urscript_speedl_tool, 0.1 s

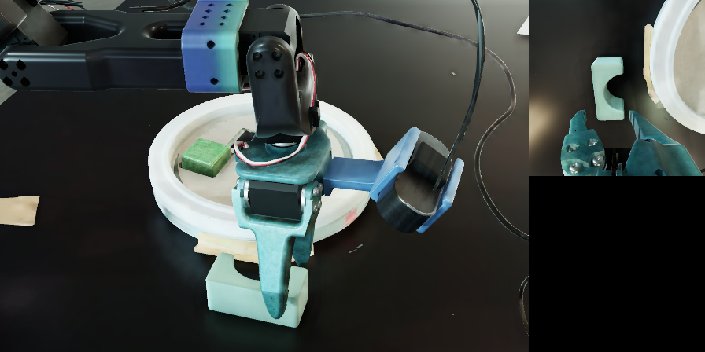R 13 340 357, 8 100 -5, 32 2 95, 45. Camera 373, -1 60 80, 100 2 0

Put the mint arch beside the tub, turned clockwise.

speedl(in_tool([0.042, -0.015, -0.157, -0.05, -0.25, 0.01]), a=5)
rq_move(156)
